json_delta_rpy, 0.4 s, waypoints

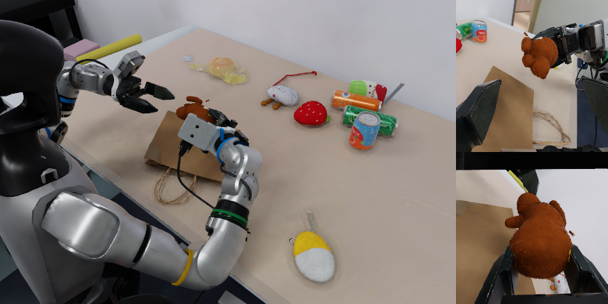R 328 -29 170, 35 93 -13, 60 -11 79, 40. L 288 67 189, 40 -91 -14, -87 -42 27, 82. Camera -70 -476 640, 53 50 -69, 69 -72 0

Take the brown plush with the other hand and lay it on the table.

{"right": {"position": {"x": -0.1, "y": -1.2, "z": 2.1}, "rotation": {"roll": 0.4, "pitch": -0.3, "yaw": -0.2}, "grip": 0.41}, "left": {"position": {"x": 0.8, "y": -1.5, "z": 2.2}, "rotation": {"roll": -0.4, "pitch": -0.1, "yaw": -0.3}}}
